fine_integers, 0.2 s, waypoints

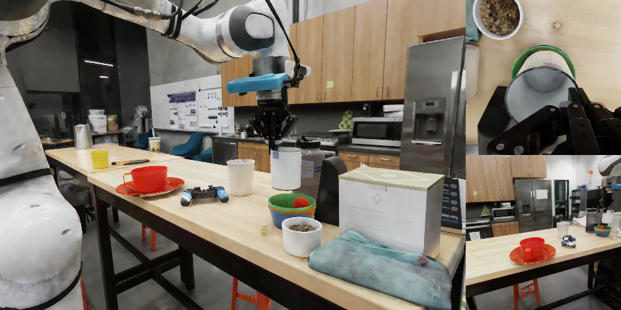R 450 -212 197, 3 0 -100, 13 99 1, 4. Camera -180 -476 294, 84 51 -15, 51 -86 -4
44982,-21168,19712,2079,31064,51,440

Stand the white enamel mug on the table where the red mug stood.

44159,-16708,20019,2513,31329,-466,0
